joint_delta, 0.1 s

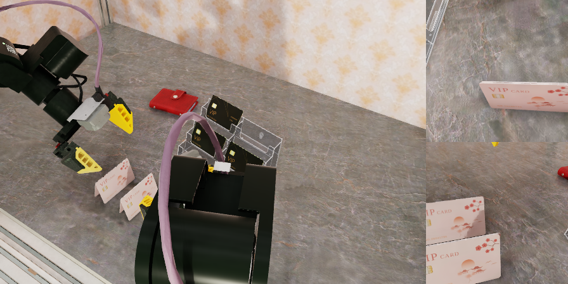R joints 23 90 14 59 -44 -15, 249 -73 95, 36 91 -22, 93 -36 5, 92. L joints -23 78 45 -20 34 53, 252 71 119, 18 -72 -67, -98 -6 -20, 92. Camera -122 -392 652, 62 40 -68, 54 -84 0

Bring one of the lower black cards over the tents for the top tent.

R539349522283755584501 L503483483506497499501
